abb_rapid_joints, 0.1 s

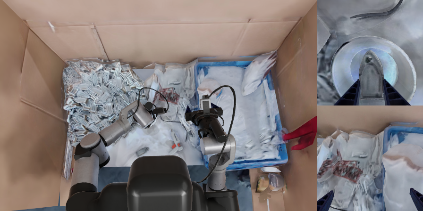R joints -11 -7 -7 -138 -14 86 -92, 445 -222 286, 82 12 -56, 14 -99 -1, 103. L joints -63 19 -60 -58 47 66 114, 462 45 48, 22 -8 -97, -95 -22 -20, 32. Camera 61 -31 1369, 34 0 -94, -3 -100 -1
T_ROB_R: MoveAbsJ [-11.2,-7.4,-6.8,-138.3,-14.0,86.3,-91.9], vmax, fine, tool0;
T_ROB_R: g_MoveTo 103.4;
T_ROB_L: MoveAbsJ [-62.5,19.0,-60.1,-58.1,46.7,66.3,113.6], vmax, fine, tool0;
T_ROB_L: g_MoveTo 31.9;

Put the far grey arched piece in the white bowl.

T_ROB_L: MoveAbsJ [-62.3,19.1,-60.1,-58.8,46.0,66.2,113.1], vmax, fine, tool0;
T_ROB_L: g_MoveTo 44.7;
